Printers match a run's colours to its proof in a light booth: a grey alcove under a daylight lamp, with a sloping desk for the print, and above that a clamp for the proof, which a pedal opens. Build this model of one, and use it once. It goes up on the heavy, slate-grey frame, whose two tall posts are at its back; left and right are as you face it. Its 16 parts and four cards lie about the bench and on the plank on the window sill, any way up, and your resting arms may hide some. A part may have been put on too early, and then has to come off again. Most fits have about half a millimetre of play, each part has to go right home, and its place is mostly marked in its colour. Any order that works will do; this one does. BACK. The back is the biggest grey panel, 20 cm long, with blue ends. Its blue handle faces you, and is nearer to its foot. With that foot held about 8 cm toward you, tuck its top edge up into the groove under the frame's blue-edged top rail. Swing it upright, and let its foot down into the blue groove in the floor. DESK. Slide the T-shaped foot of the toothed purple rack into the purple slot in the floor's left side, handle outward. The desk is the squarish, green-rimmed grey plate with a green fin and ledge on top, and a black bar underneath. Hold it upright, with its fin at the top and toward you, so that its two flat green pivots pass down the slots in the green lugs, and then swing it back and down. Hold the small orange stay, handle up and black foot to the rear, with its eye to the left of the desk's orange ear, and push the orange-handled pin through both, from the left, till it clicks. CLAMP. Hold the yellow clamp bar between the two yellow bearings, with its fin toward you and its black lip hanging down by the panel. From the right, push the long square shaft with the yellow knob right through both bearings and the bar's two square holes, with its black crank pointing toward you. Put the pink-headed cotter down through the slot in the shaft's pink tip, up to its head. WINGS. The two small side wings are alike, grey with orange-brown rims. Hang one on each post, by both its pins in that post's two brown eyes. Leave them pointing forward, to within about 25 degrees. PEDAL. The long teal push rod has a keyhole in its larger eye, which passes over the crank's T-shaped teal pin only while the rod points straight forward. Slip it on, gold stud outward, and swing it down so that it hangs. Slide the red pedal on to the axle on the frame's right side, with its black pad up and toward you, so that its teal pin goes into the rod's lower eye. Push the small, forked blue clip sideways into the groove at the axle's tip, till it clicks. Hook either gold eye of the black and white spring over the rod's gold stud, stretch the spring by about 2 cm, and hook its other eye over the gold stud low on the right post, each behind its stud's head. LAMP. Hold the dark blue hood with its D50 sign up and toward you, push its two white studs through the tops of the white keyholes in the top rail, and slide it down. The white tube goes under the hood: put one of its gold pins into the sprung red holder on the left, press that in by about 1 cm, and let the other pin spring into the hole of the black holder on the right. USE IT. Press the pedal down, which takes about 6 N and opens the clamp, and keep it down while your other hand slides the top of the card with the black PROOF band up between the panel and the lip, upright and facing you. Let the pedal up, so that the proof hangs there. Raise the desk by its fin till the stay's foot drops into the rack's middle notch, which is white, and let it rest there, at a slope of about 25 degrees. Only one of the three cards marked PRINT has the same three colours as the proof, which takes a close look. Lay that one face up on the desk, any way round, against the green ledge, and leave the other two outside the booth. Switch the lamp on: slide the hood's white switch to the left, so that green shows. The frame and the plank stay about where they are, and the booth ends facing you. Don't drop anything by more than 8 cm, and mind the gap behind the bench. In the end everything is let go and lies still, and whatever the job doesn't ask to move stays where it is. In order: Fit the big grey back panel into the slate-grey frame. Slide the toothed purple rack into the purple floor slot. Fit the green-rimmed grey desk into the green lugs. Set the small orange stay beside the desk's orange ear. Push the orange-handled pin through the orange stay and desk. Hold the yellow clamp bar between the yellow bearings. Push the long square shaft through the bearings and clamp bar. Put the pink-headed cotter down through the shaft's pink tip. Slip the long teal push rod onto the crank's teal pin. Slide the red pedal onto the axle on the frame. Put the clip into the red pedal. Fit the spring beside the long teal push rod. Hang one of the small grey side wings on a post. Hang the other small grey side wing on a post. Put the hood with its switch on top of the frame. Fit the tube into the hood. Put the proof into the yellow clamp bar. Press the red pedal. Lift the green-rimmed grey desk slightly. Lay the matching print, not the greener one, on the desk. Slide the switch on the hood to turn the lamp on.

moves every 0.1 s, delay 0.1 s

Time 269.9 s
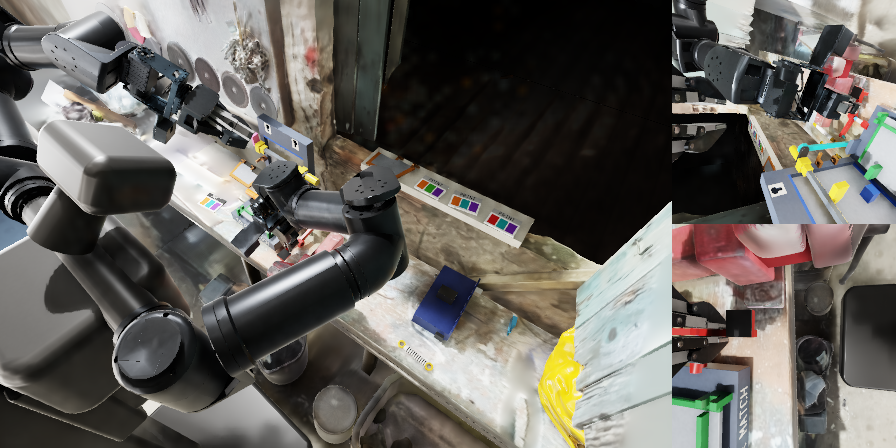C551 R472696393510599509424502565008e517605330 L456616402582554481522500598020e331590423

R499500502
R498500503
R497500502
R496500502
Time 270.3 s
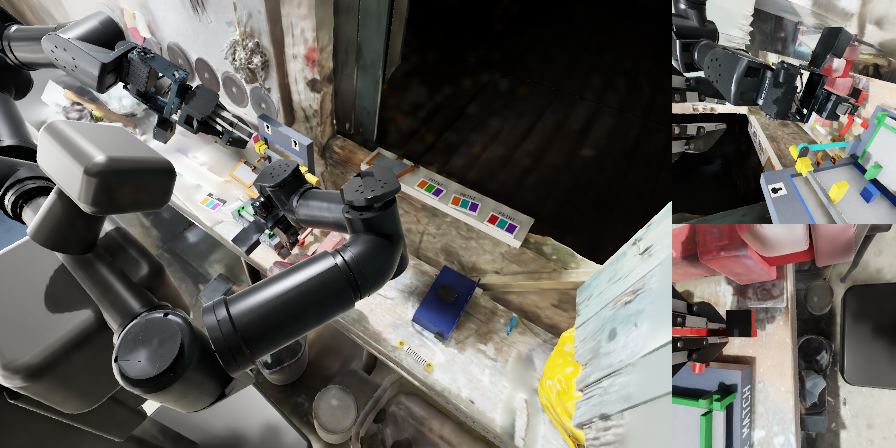C551 R472696394510599509424502565008e517605330 L456616402582554481522500598020e331590423

R496500502
R497500502
R496500503
R496500503
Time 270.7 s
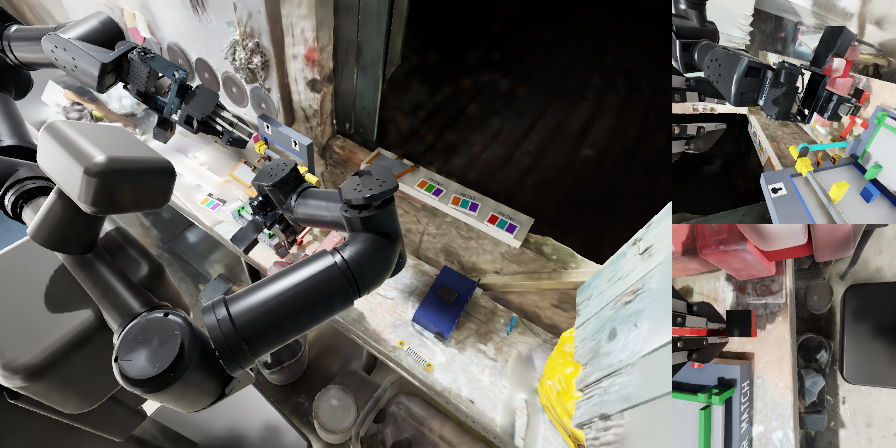C551 R471696395509599509424501565008e516605331 L456616402582554481522500598020e331590423

R496500503e499507501
R497500503e500508500
R496500503
R497500503
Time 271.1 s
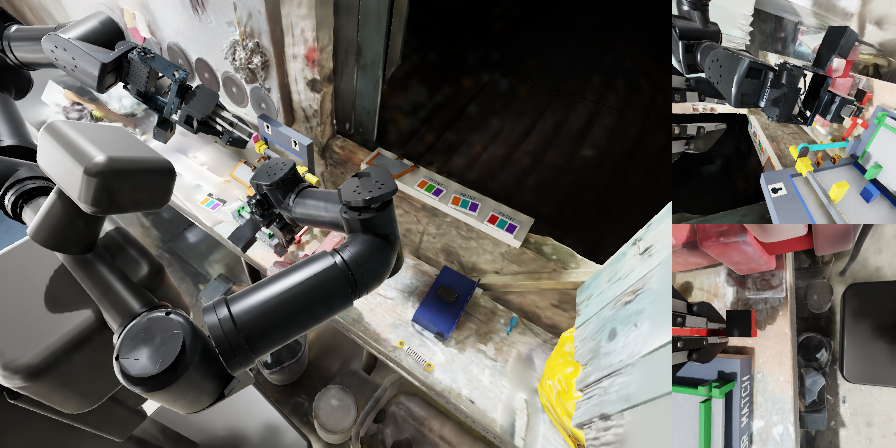C551 R470696396510599509424502565008e516607332 L456616402582554481522500598020e331590423

R497500503
R497500502
R498500502
R498500502
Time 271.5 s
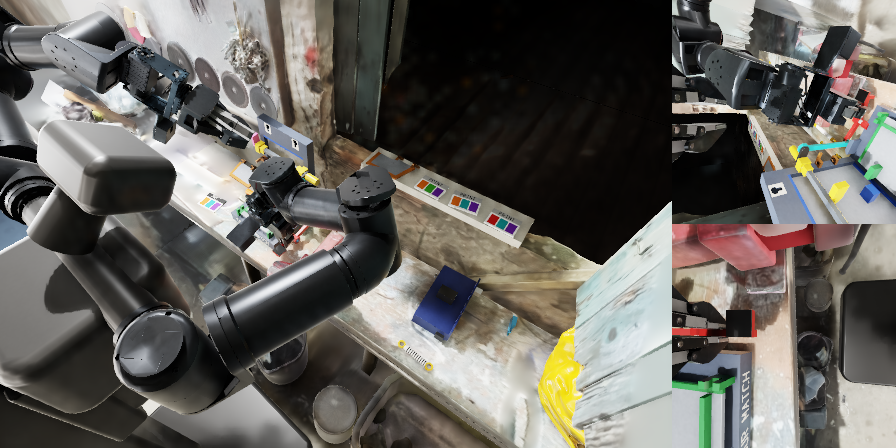C551 R469696397509599509424501565008e515607333 L456616402582554481522500598020e331590423

R498500502
R498500502e501507499
R498500502e501508499
R498500502
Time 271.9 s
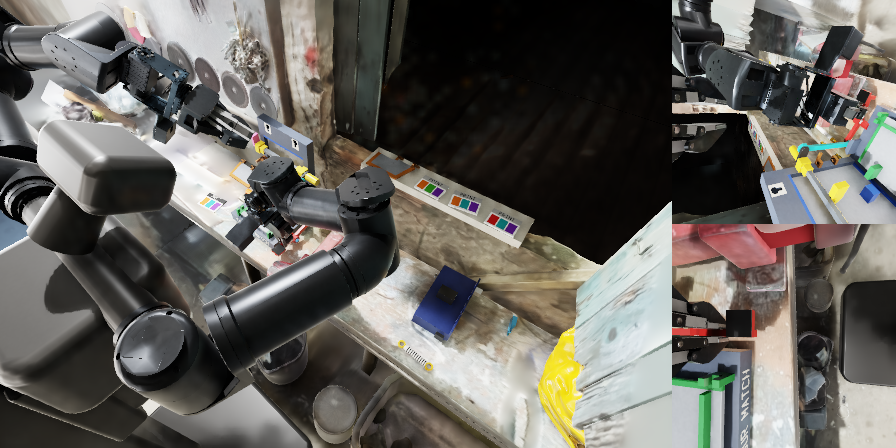C551 R468696397510599509424502565008e515608333 L456616402582554481522500598020e331590423

R498500501
R498500501
R498500502
R498500502
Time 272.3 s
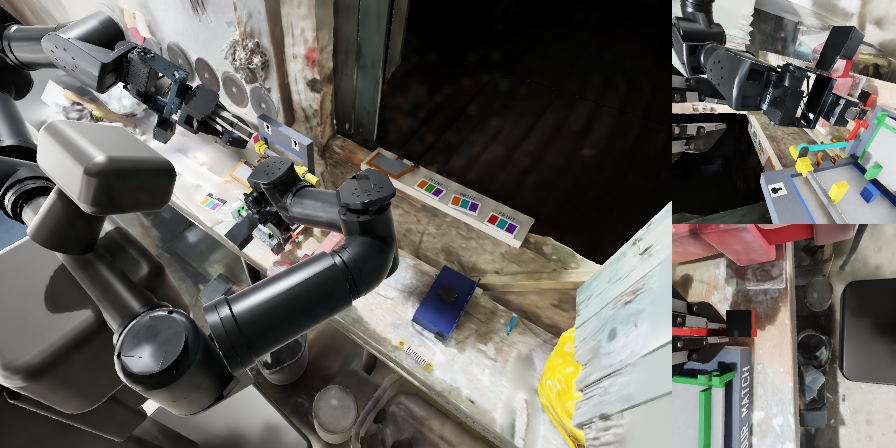C551 R467696398509599509424501565008e515609333 L456616402582554481522500598020e331590423

R498500502
R498500502
Re501506498
Re501506498
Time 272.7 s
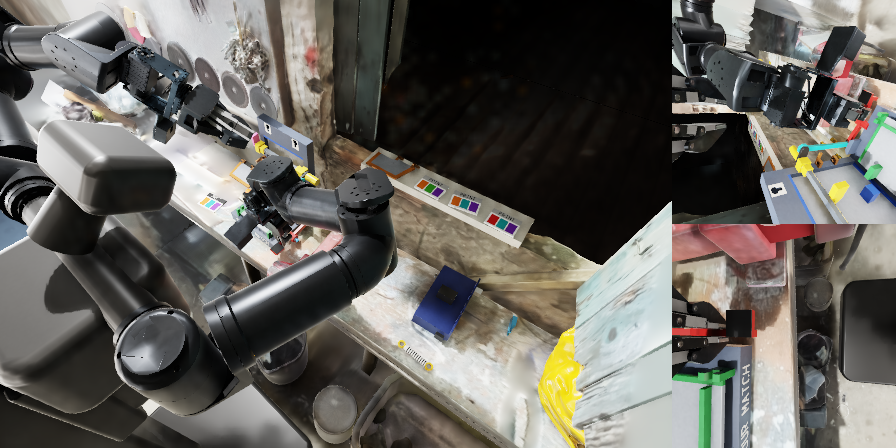C551 R467696398510599508424502565008e514610334 L456616402582554481522500598020e331590423

hold
hold
hold
R499500501501500501514
R499500501501500501514
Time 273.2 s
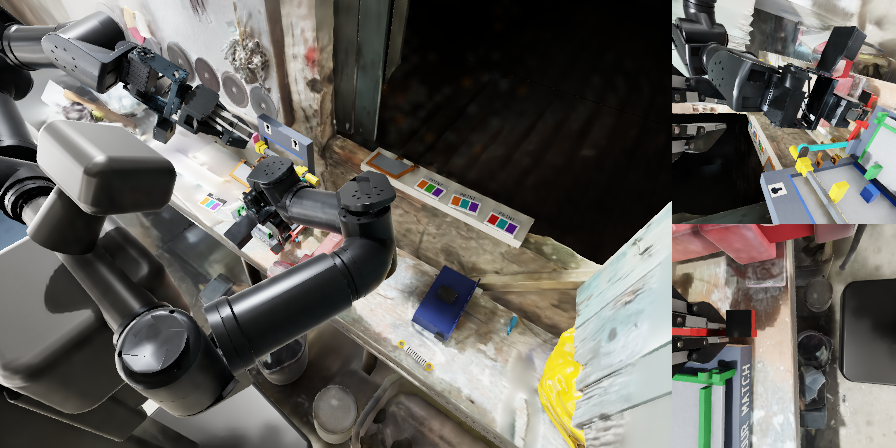C551 R467696398510599508424502565008e514611333 L456616402582554481522500598020e331590423

R499500501500500500512
hold
hold
hold
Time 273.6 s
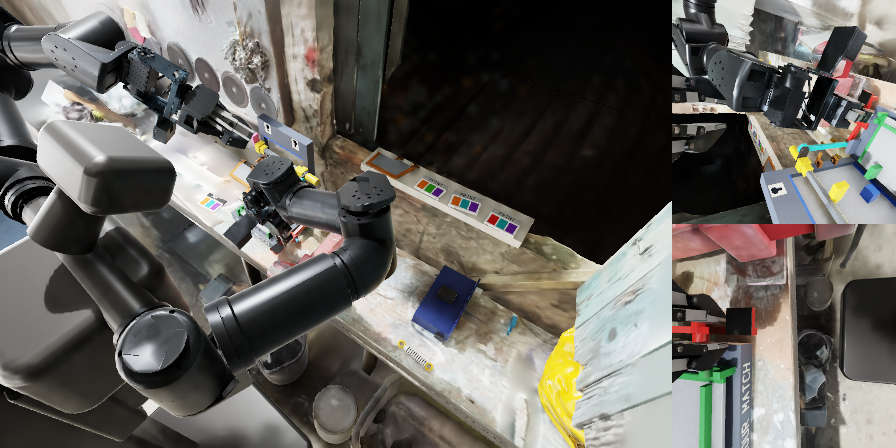C551 R467696398509599509424501565020e514611333 L456616402582554481522500598020e331590423

hold
R500492498
R500484497
R499472498
R498465498
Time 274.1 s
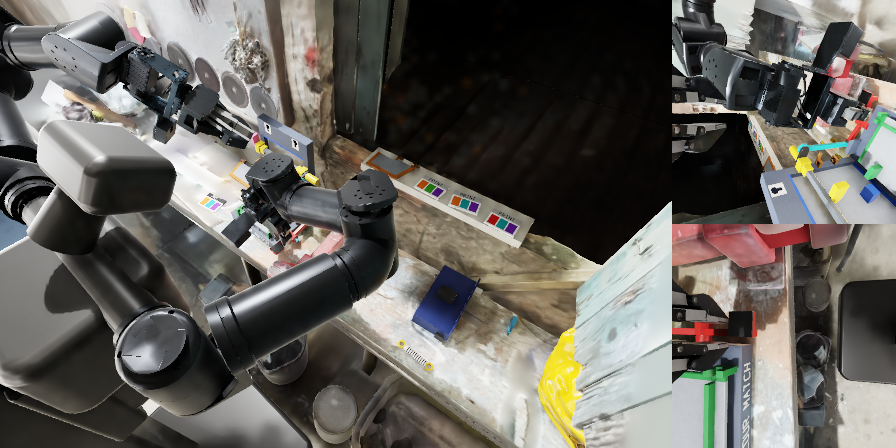C551 R466692397509599508424502565020e515609333 L456616402582554481522500598020e331590423

R499476501
R500490502
hold
hold
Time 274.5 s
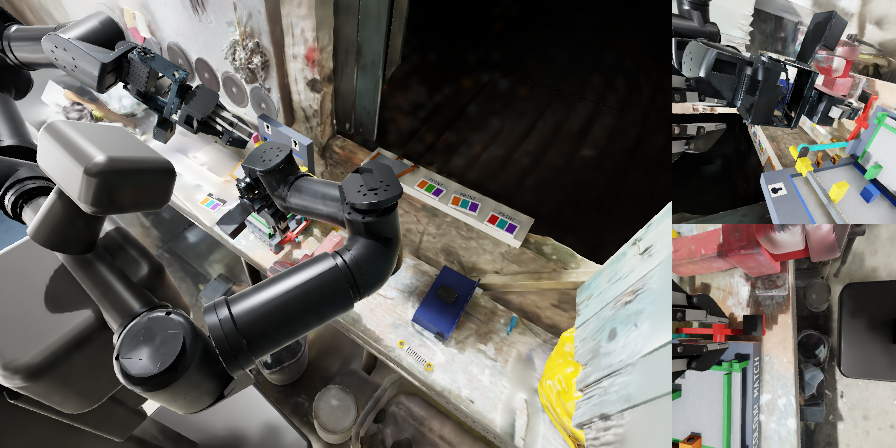C551 R466685397509599509424502565020e516606331 L456616402582554481522500598020e331590423

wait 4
R505499500e502499497
R517498501504500500500e509496487
R534495501509501500500e518493472
R548492498512501501500e524491457
R556489493515501501500e526490445
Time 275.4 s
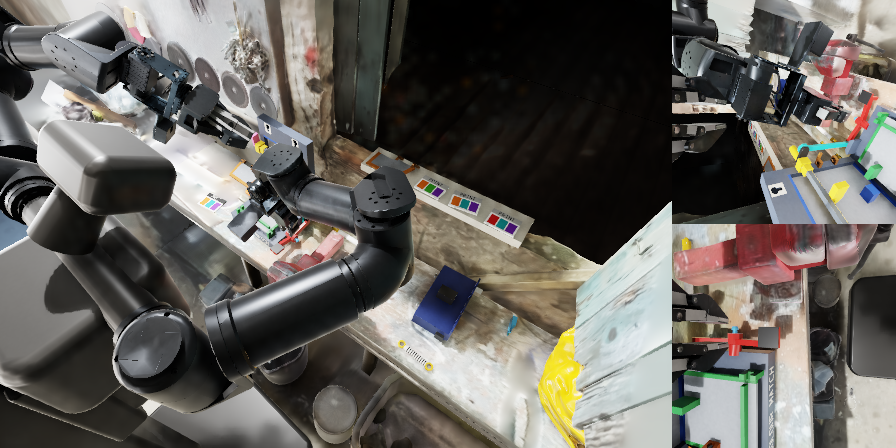C551 R474683398509598517424495565020e520604323 L456616402582554481522500598020e331590423

R559485487516501501500e524491436
R555483480516500501500e519493430
R549482476516500502500e513495427
R540483472515500502500e506498429
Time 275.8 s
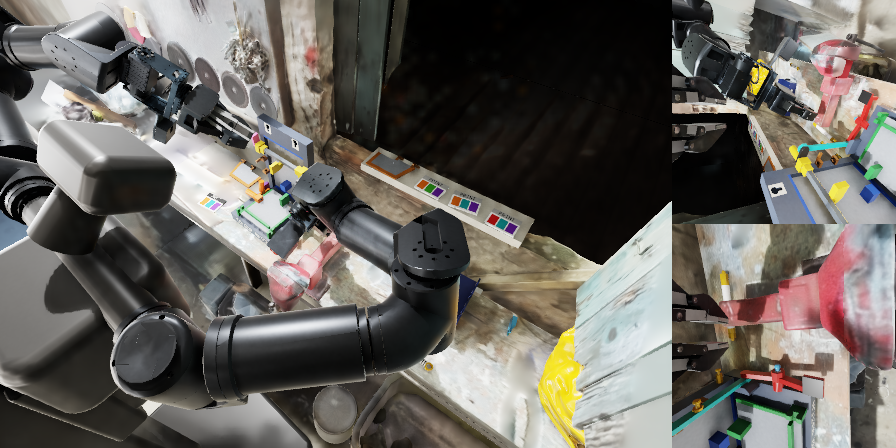C551 R496677393506591540424478561020e529601299 L456616402582554481522500598020e331590423

R532483473514500502500e500501435
R522486475511499502500e496504445
R514489480508499501500e495504458
R507494487505500501500e496503475
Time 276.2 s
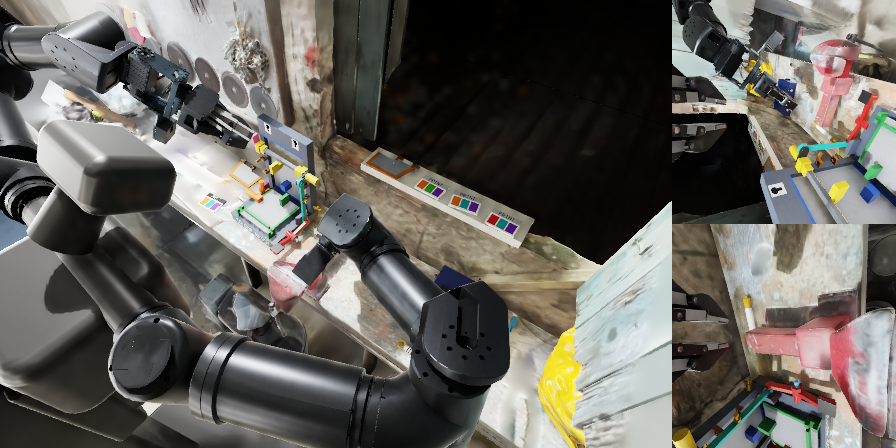C551 R507671383503582556424466555020e530601276 L456616402582554481522500598020e331590423

R502498494e498501489
hold
hold
hold
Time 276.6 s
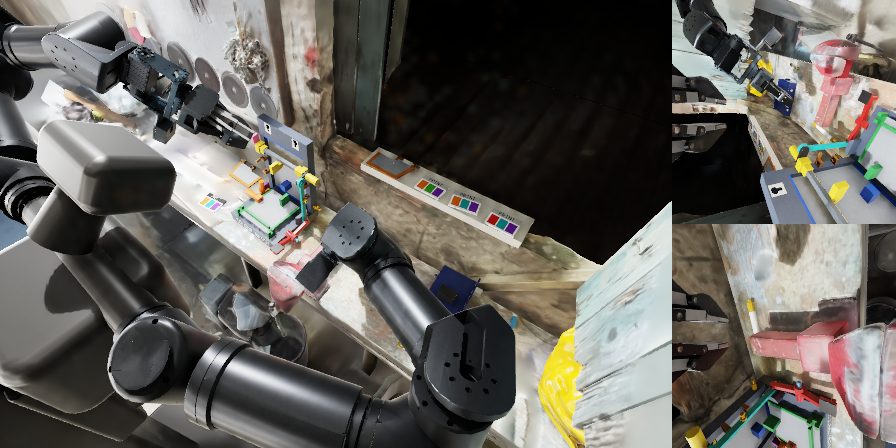C551 R508670381503581559424463554020e529602270 L456616402582554481522500598020e331590423

hold
R501499502501499500500e500500500
R506495505503497498500e500499499
R514490510506494496500e499498497
R521484513508491494500e499497496
R528481513509490492500e499497495
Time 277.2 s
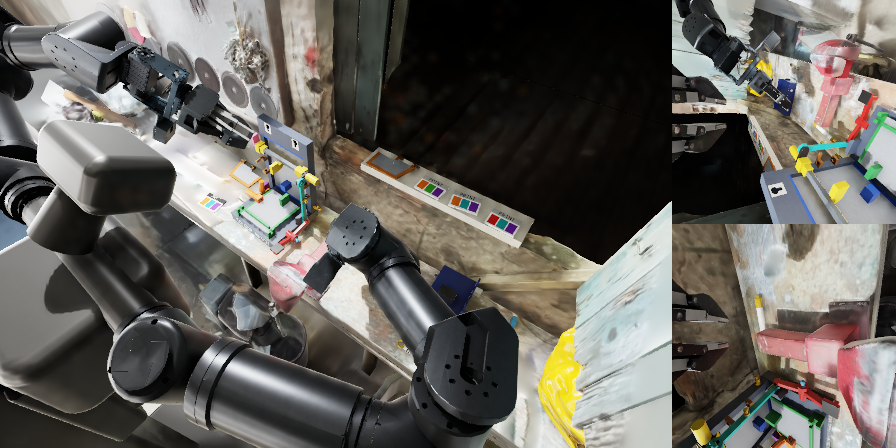C551 R510668383501577564419463545020e529601270 L456616402582554481522500598020e331590423

R534479510509489490500e498496494
R538480504507488490500e498496493
R544481497504487490500e498496493
R549484490501489490500e498496493
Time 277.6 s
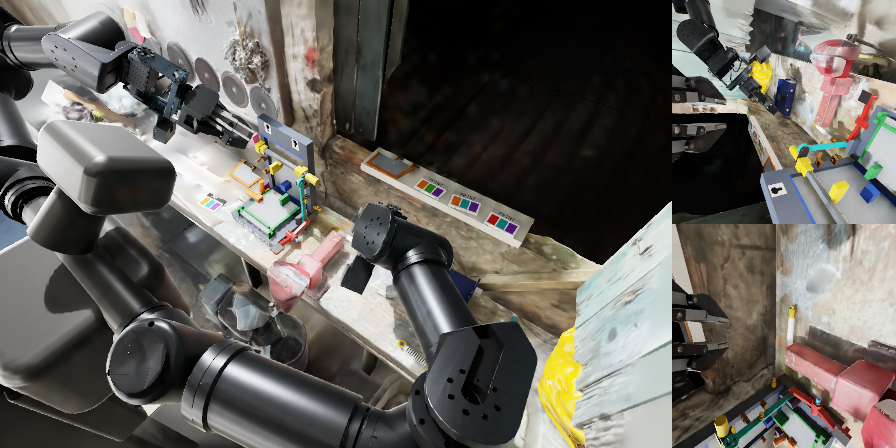C551 R523661386497570571407471524020e528600267 L456616402582554481522500598020e331590423

R553487481498491490500e497496493
R555489473495493492500e497496492
R557489466493497495500e497496493
R555489461492500497500e497497493
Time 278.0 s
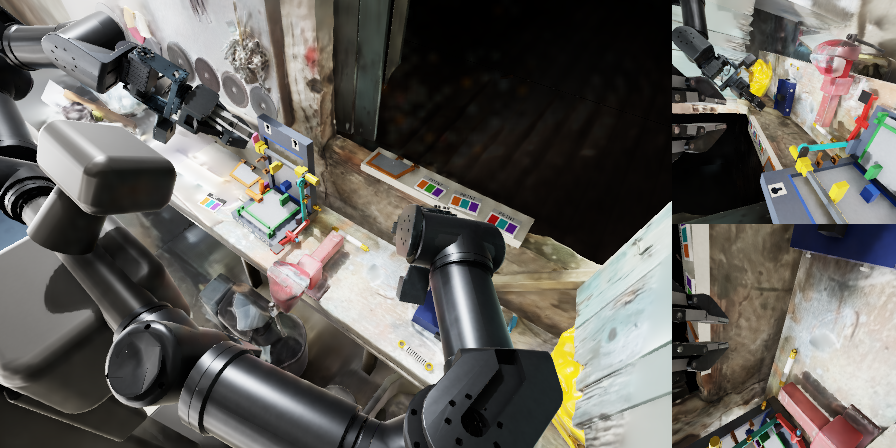C551 R543658376495575566402483511020e527599264 L456616402582554481522500598020e331590423

R551489458492502498500e497497493
R545488459492504500500e497498494
R537489461493505501500e498498495
R529490468495505502500e498498495
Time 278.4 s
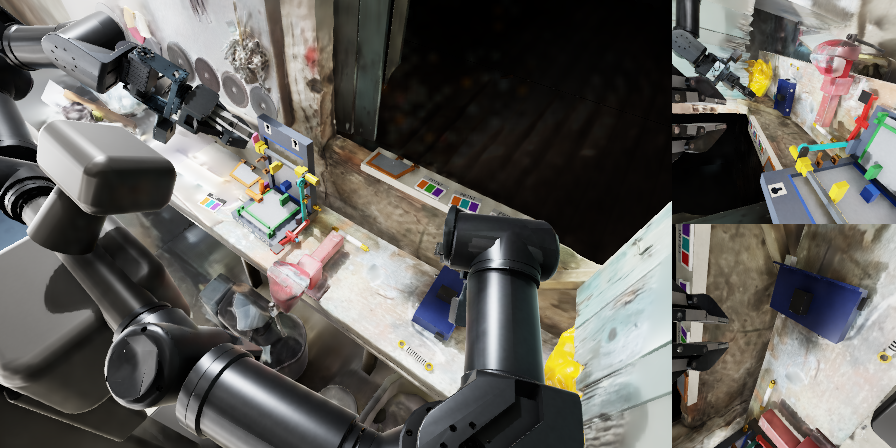C551 R562654359497583556402486515020e526598261 L456616402582554481522500598020e331590423

R521492475497504502500e499499496
R513495485498503501500e499500498
R505497494e500500499
R501498500
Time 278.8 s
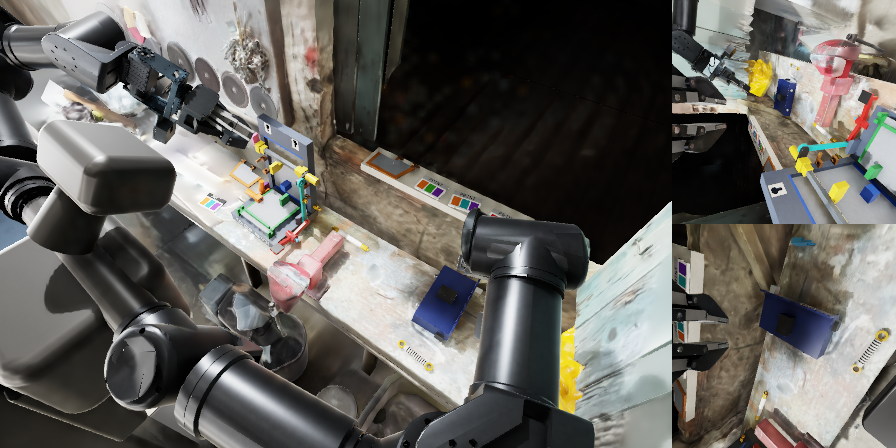C551 R569652350498585552403485520020e525597260 L456616402582554481522500598020e331590423

hold
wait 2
R504502500e501500502
R513509501499503501500e503500508
R524520501497505501500e506500517
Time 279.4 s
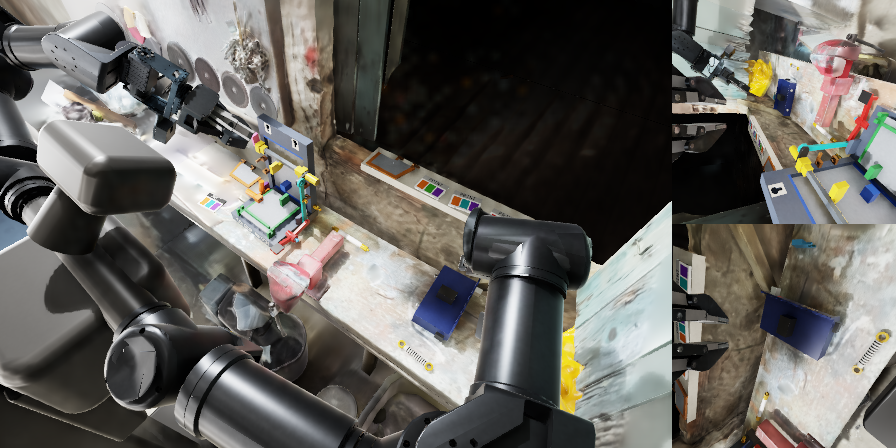C551 R570652350498585552403485521020e526597261 L456616402582554481522500598020e331590423

R534532501495507501500e508502526
R540541498494508501500e509505532
R543548494493509500500e509509536
R543552490491509499500e508513539
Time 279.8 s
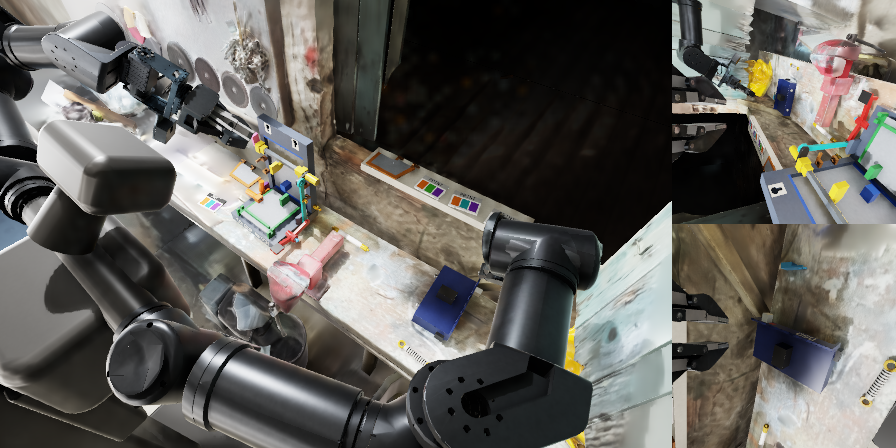C551 R585664351503588548406486532020e528598271 L456616402582554481522500598020e331590423

R541553487490508498500e506517540
R536552486491507497500e504521539
R530547485491505496500e502522534
R523540485492504497500e500521529
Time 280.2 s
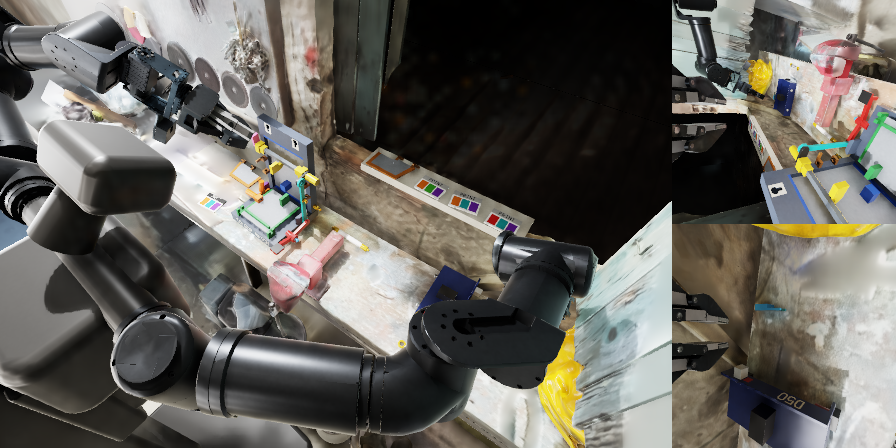C551 R602682346512592537410495543020e531604286 L456616402582554481522500598020e331590423

R515530489494503498500e499517522
R508520492496501498500e499511513
R503510497e499505504
R501503498
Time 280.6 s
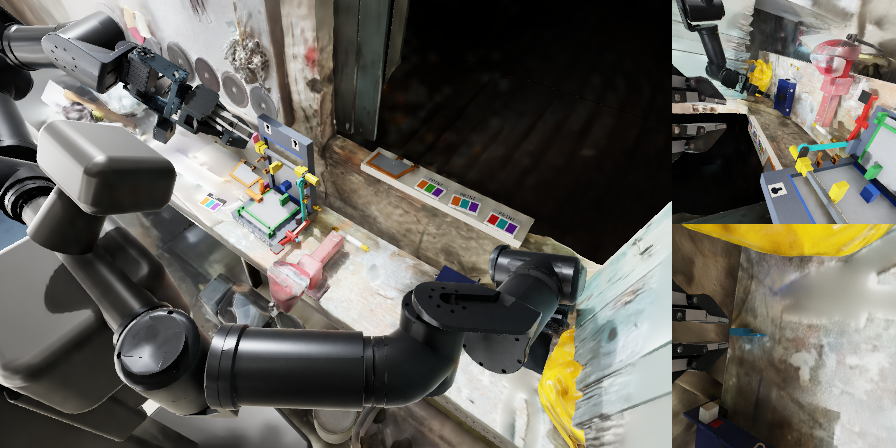C551 R607692342516594530411501546020e530610293 L456616402582554481522500598020e331590423

hold
hold
hold
R499504502
R500507503
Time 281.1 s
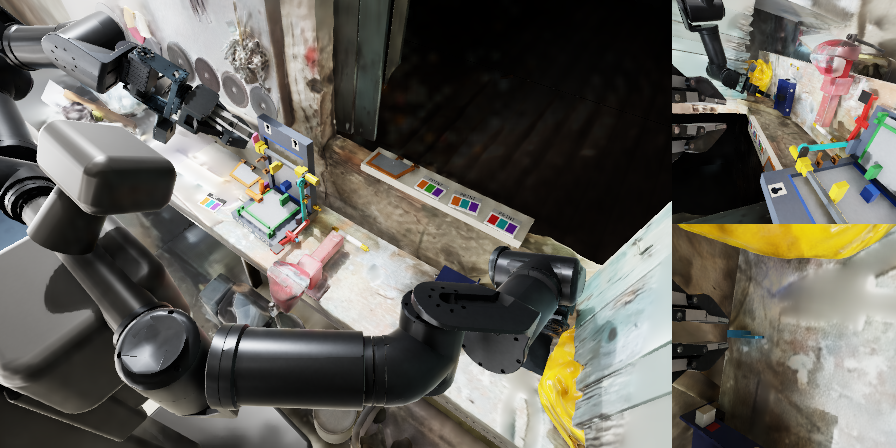C551 R607692342517594530411501546020e530610294 L456616402582554481522500598020e331590423

R500509503
R500508503
R500507502
R500507502
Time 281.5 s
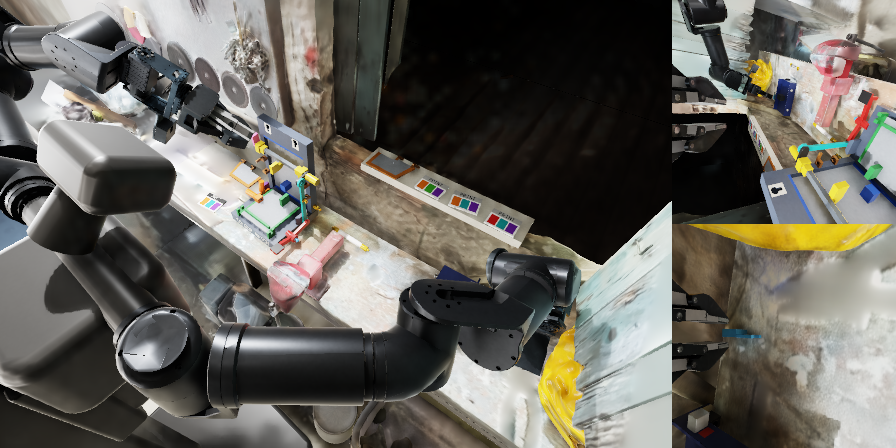C551 R608695343517594530411501546020e530612296 L456616402582554481522500598020e331590423

R500506502
R500505502
R500504502
R500504502
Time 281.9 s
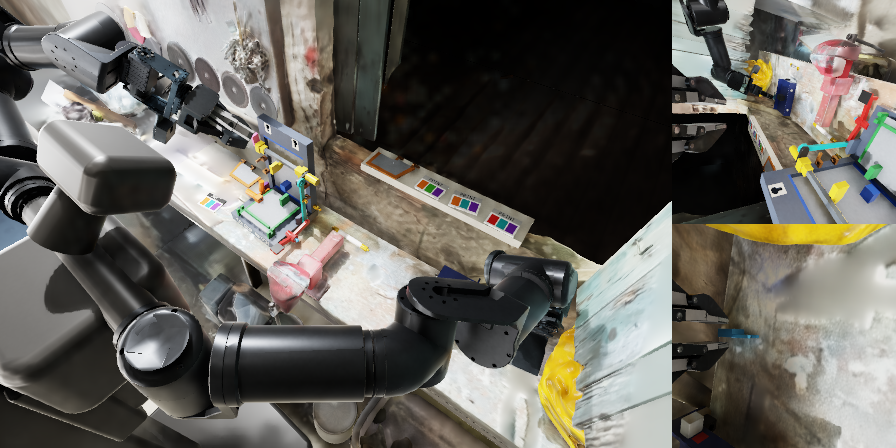C551 R608697343517594529411501546020e530614297 L456616402582554481522500598020e331590423

R500504502
R500504502
R500504502
R500503501
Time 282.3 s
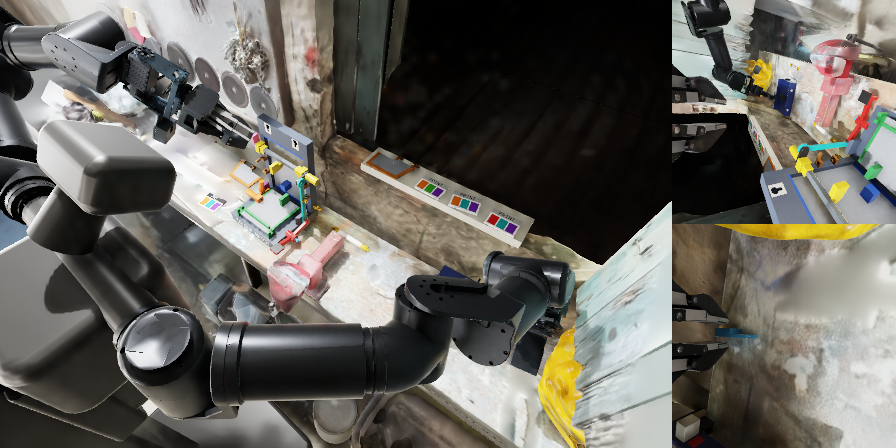C551 R608698344517594529411501546020e529615299 L456616402582554481522500598020e331590423

R500503501
R500503502
R500503502
R500503502
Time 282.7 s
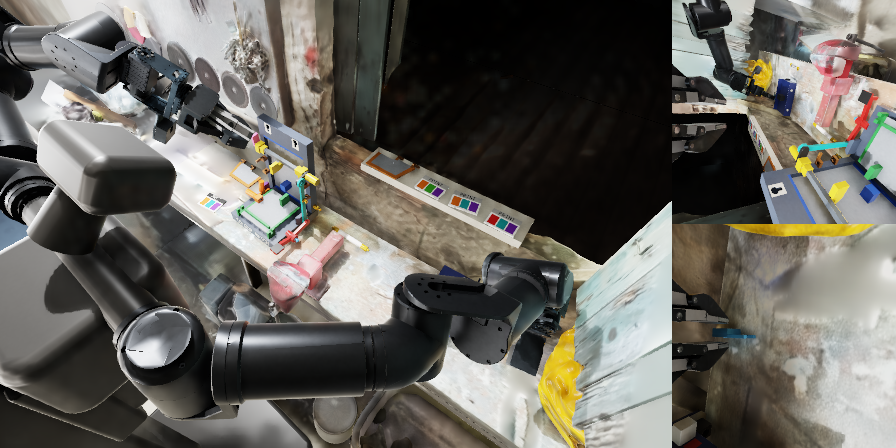C551 R608699344517594529411501546020e529616300 L456616402582554481522500598020e331590423

R500503501
R499502501
R500502501
R500502502
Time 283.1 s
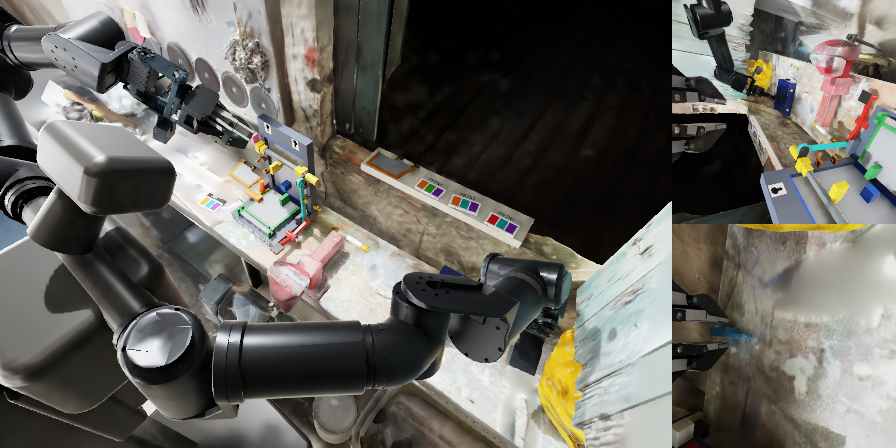C551 R608700344516594530411501546020e529616301 L456616402582554481522500598020e331590423

R500502501
R500502501500501501479
R500502501500501501479
R500502501500500500488
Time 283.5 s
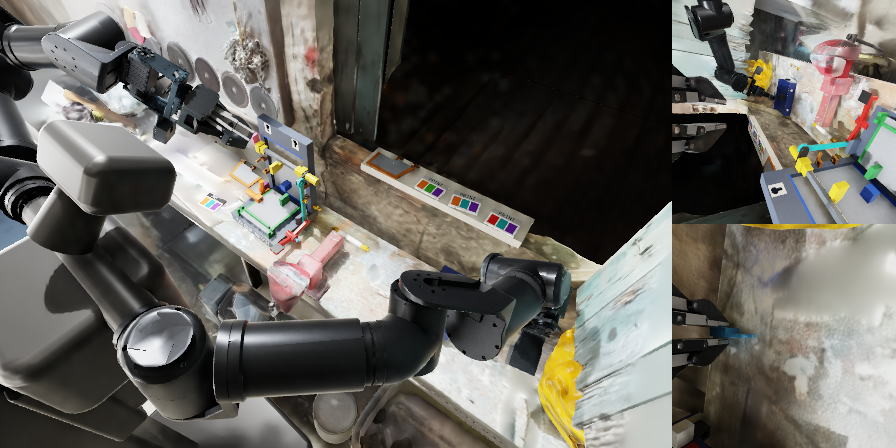C551 R608700345516594530412500547011e528617302 L456616402582554481522500598020e331590423

R499502500500500500491
R499502500500500500491
R499502500500500500491
R499502500
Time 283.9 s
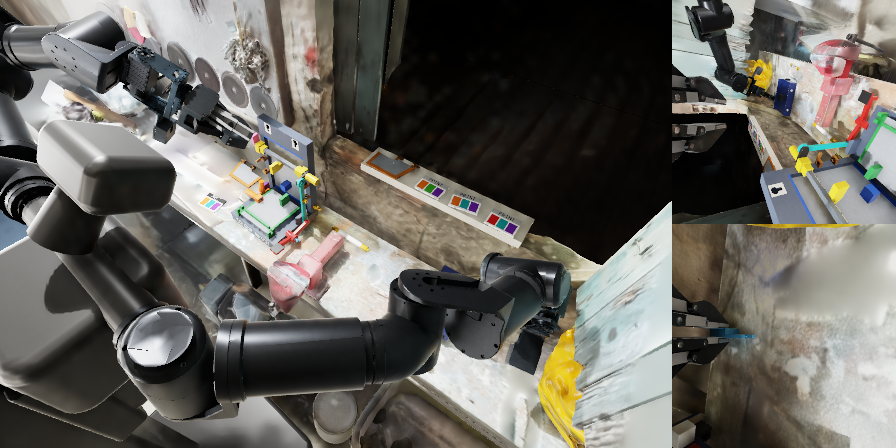C551 R609700345516594530412500547009e528617302 L456616402582554481522500598020e331590423

R499502500
R499502500
R499502500
R499502500
R499502500
R499489500
R499477501
R498458500
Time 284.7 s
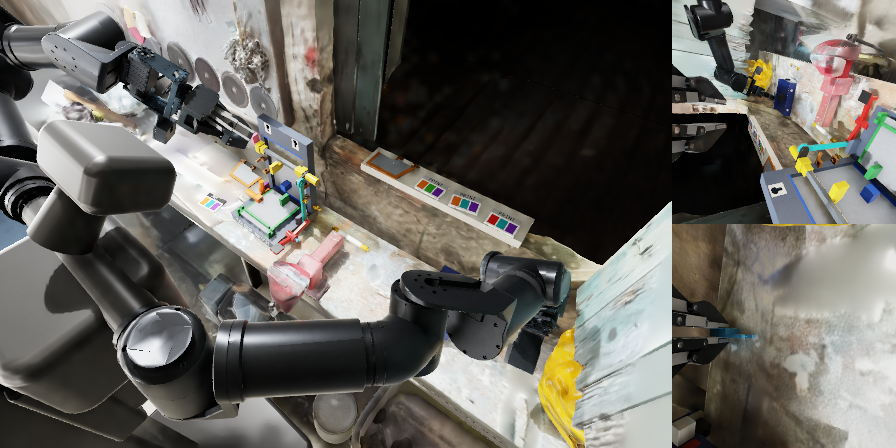C551 R608699345516594529412500547009e529615300 L456616402582554481522500598020e331590423

R495447499
R486444497
R478448496
R472449496
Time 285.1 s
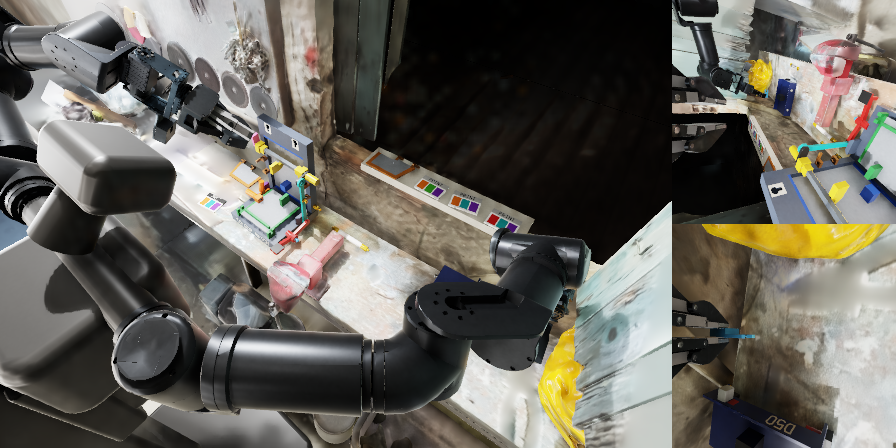C551 R602682343516595528412501547009e530604289 L456616402582554481522500598020e331590423

R472449496
R485466499
R497485501
R501497500
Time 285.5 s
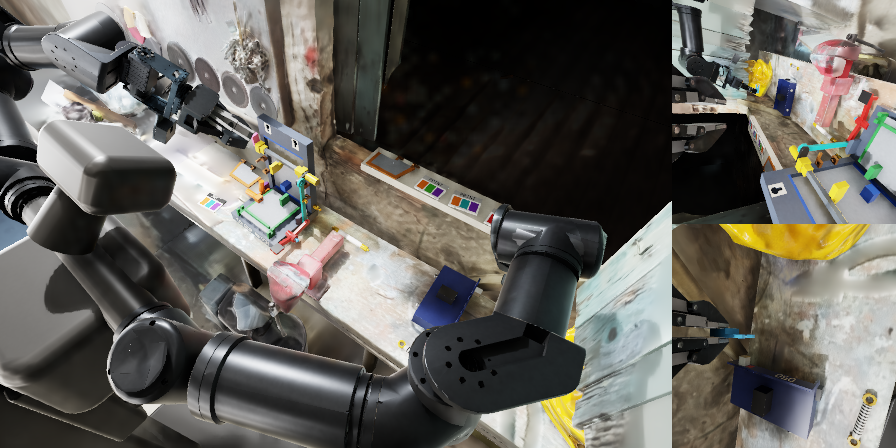C551 R594667342516594530412500547010e529597277 L456616402582554481522500598020e331590423

R501498500
R501498500
R501498500
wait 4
R499499505501499499491e500500500
R496498519502495497491e500499502
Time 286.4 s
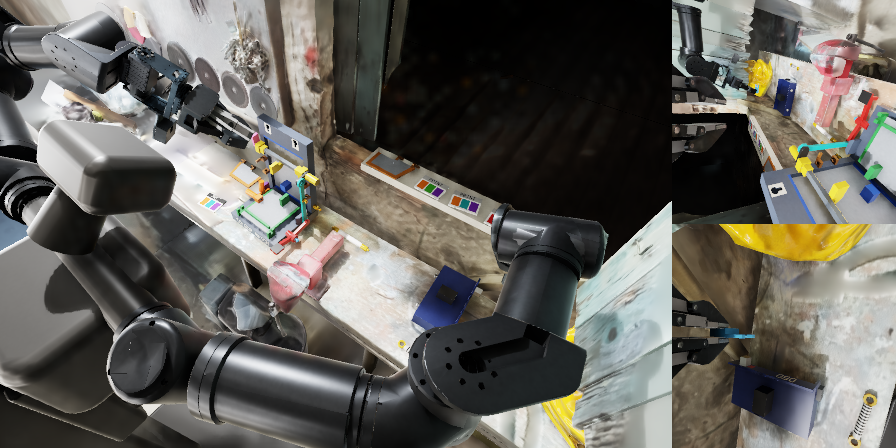C551 R594667342516594530412501547010e529597277 L456616402582554481522500598020e331590423

R489495539504490493491e500497506
R480493559506486490491e500495510
R468491574508483488491e500494513
R454488584510481487491e500493516
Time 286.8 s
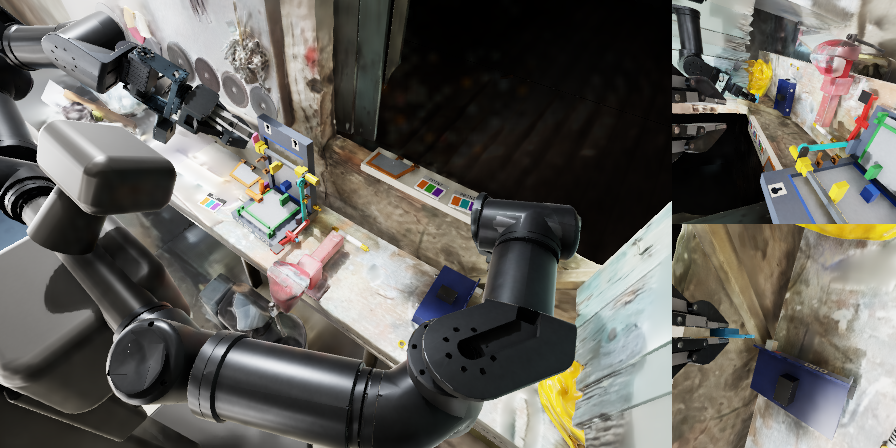C551 R589664360522589540406508534010e529596279 L456616402582554481522500598020e331590423

R436485589512480488491e500491517
R420483588515480490491e499490519
R405483582516482492491e498489519
R395483568516485496491e497488520
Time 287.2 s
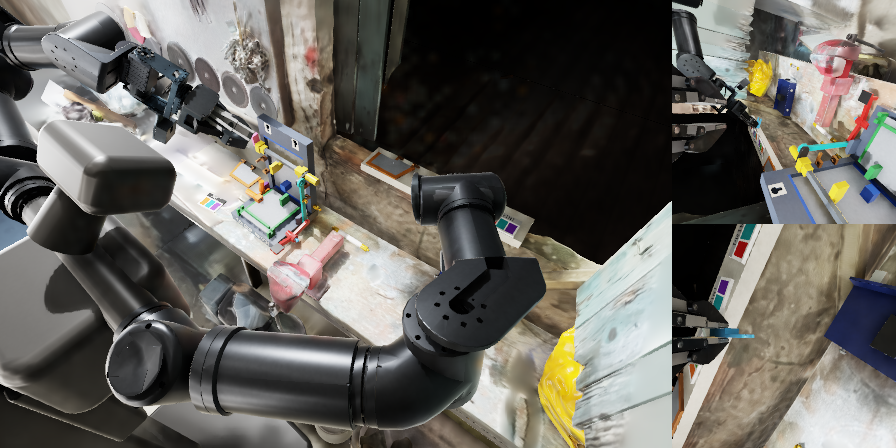C551 R562657395523575562403519513009e529592286 L456616402582554481522500598020e331590423

R387484553516487499491e496488520
R389486535515490502491e496487519
R392491518512493506491e495487519
R403494502508497507491e494488518
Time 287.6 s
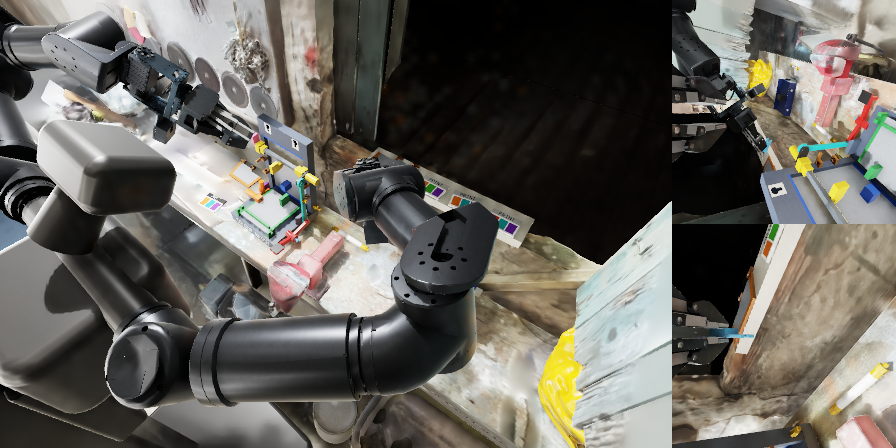C551 R519649415513557581402517504009e528587294 L456616402582554481522500598020e331590423

R414498490505500508491e494488517
R428502481502502509491e494489516
R442506475499504508491e494490514
R456507474498504506491e494491512
